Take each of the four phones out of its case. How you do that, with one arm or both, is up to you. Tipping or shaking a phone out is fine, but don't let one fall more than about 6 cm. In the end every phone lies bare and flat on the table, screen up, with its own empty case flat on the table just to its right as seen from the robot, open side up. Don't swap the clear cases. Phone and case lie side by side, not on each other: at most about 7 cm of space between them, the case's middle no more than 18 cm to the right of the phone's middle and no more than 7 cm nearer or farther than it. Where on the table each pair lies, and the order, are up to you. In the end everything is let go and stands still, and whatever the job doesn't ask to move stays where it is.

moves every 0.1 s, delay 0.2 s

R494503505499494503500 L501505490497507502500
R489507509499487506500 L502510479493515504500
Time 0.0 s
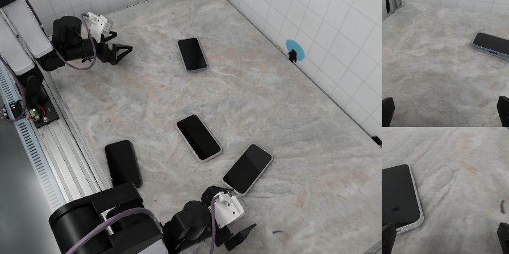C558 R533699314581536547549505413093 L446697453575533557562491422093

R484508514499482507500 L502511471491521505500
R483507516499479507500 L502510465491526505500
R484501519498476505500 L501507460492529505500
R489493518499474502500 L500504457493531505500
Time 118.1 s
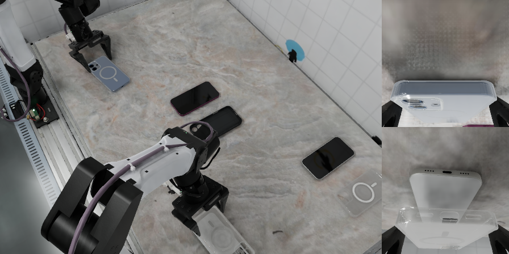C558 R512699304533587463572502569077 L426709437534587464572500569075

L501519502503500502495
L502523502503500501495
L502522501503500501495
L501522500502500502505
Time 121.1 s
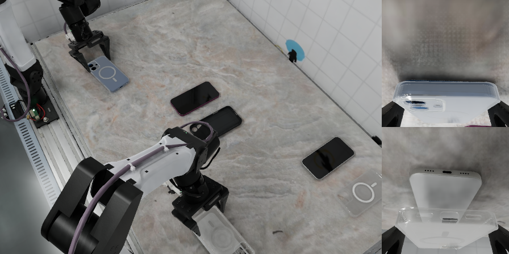C558 R512699304533587463572502569076 L426708437532587463573502569075

L501472499
L499482495
L499492493
L500494495
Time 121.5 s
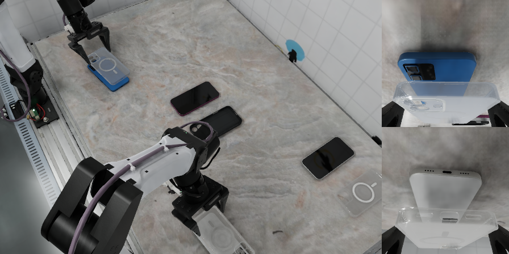C558 R512699304533587463572502569076 L427701439534587465573500569075

L501495497
L501495498
L502495498
L502495499
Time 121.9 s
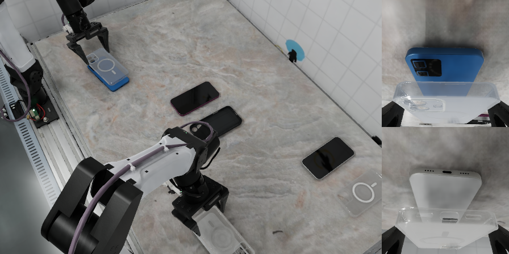C558 R512699304533587463572502569076 L426701438533587463573502569075

L502495499
L502495499
L502495499
L502495499
L502495499
L502496499
L501498498
L501499498
hold
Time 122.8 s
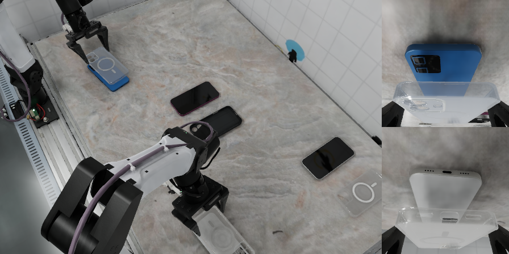C558 R512699304533587463572502569076 L427700438534587464573500569075

hold
hold
R503496509508503500508 L504497507508502500508
R506492517515505500500 L507493514515505501500
R512486525522508499500 L513488521522507500500
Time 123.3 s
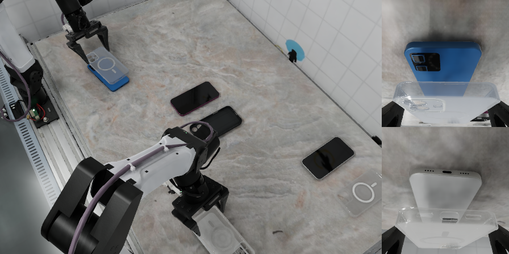C558 R512699304533587463572502569076 L427699438535587465573499569075

R516483530527510499500 L519485528527508500500
R520481533529511499500 L525482535530508498500
R522481536530511499500 L529479539531507498500
R525479539530511499500 L533477542532506497500
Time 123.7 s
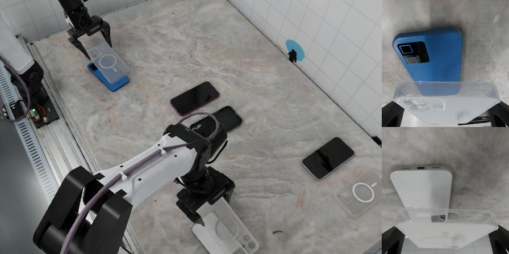C558 R516693310534592478577486562077 L431694439533592477579487559075

R527477541531511498500 L536474544533506496500
R530475544532510498500 L539472545534506495500
R532474546532510497500 L542469547534505494500
R534472548533510497500 L546467549535505493500
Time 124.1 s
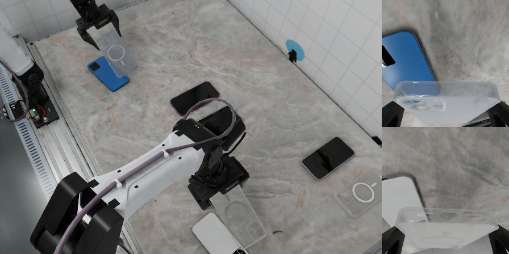C558 R523686319535594497582471549077 L439688445533594494585473546075

R536472550533510497500 L548465550535505493500
R537476549532509498500 L548466549535506493500
R537479549530508498500 L548469549533506493500
R532484542525506499500 L541477543528504495500
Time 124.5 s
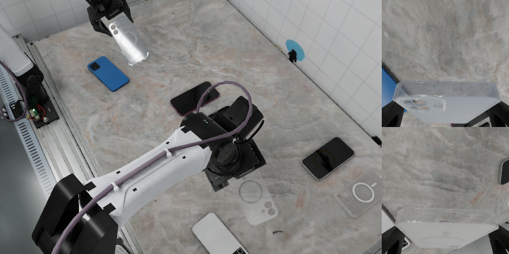C558 R532677329540590517585456530077 L450679452539591515586459530075

R532482542526506498500 L542477543528504494500
R535480543527506497500 L545474543529504494500
R533481539525506497500 L543474541527504493500
R536479542526506496500 L546471542529504492500
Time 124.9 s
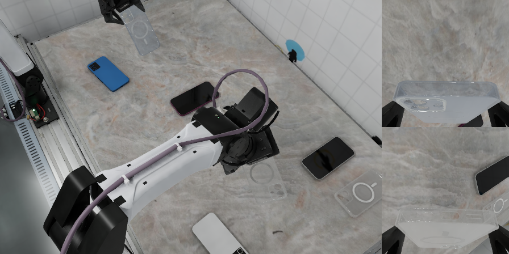C558 R539673338543585530586451515077 L459675459542586528587453516075

R538476544528506496500 L548470543530504492500
R535478540526505496500 L545471539528504492500
R538476541527506495500 L548468540529504491500
R539474542528506495500 L549466541531504490500
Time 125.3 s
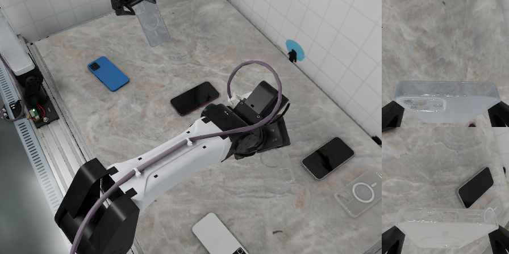C558 R547669346547578541586448500077 L468671464546579539586449500075

R536475539526505495500 L545467538528503491500
R538474539528506494500 L548466538529504490500
R540472540529507493500 L550463540531504489500
R536474535526505494500 L544466536528503490500
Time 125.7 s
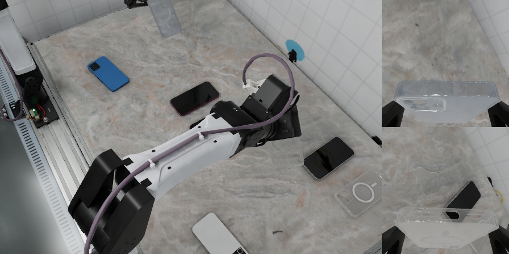C558 R553666354552570549584448485077 L477667470551571548585449486075

R539472537528506493500 L547465535530504489500
R541470538530507492500 L549463535532505488500
R545469541533509491500 L555461536535506487500
R545470541534509491500 L556461535536507486500
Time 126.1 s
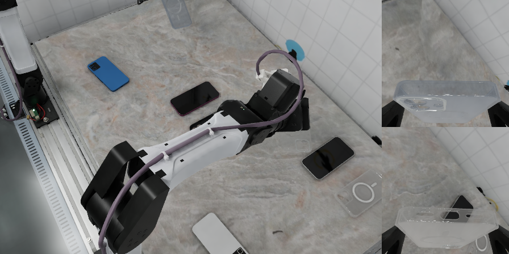C558 R560663360558561555581449471077 L485665475556562555582450472075

R542471540535509491500 L554461533536508486500
R541470539536510490500 L552461531537508485500
R539472536537510490500 L549462529537508484500
R536473536537510490500 L547464526537509484500
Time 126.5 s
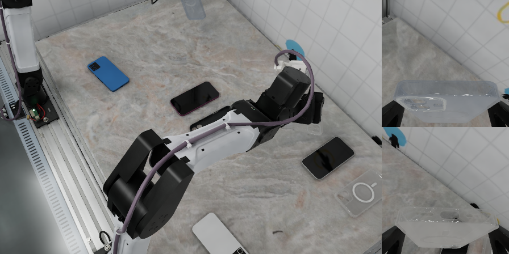C558 R572662370566544561575458449077 L499664483566545561575458449075

R532476534537510490500 L543467524538509485500
R529477532538510489500 L540467522538509485500
R526479528538510489500 L536469519538509484500
R524482525538510490500 L531470519538509484500
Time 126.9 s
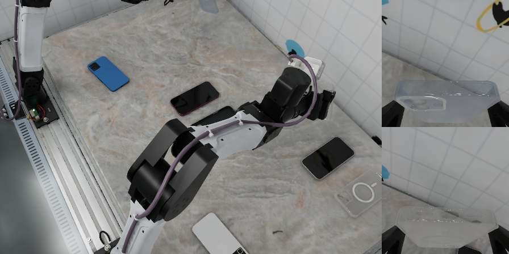C558 R581664379574527561567472431077 L510666488574527562567471432075

R522483521538509490500 L524473519538508484500
R519485519538509490500 L519475518538507485500
R507494510533506491500 L505484510532504485500
R495503502526503491500 L492494502525501486500
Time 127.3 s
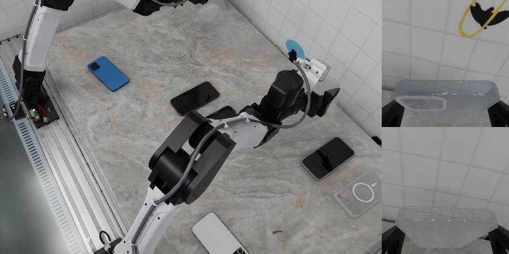C558 R588667386582509557558490419077 L518669492582510557558489419075

R491502498520501492500 L488492498519499486500
R483509490514500493500 L480500493514498488500
R476519486510499495500 L474506491511497490500
R474523485507498496500 L472509491508496491500
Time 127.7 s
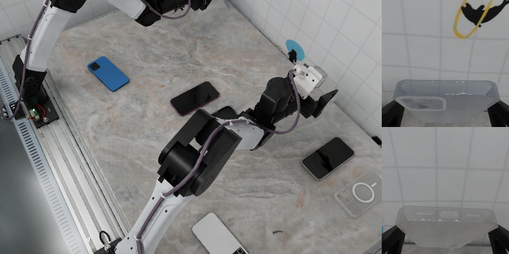C558 R587669387584497554554501416077 L517672492583499555555498417075

R473520486506498496500 L472508491507496492500
R473511487507498495500 L472503492507496491500
R475507487507498495500 L475501493507497491500
R478509489504498499500 L478502495505497496500
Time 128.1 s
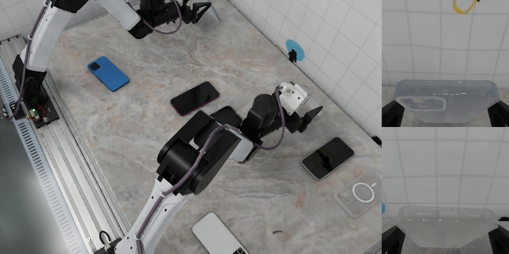C558 R579683382584502554554501416077 L510684487583504555555499417075

R480515491499498504500 L481511497500497502500
R479522491495497509500 L479520496497497508500
R477529490492497514500 L478527495493497513500
R479534492490497517500 L480534496491497517500
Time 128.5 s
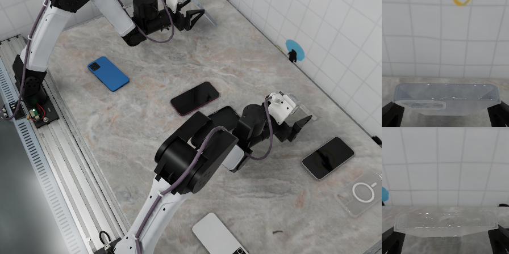C558 R574687379584505555555501416077 L505686484583504555555499417075

R482538494488497519500 L483539498490497519500
R485543494487497520500 L484544498489498521500
R484550493485497521500 L484551496487498523500
R486548494487497518500 L485549497489498520500
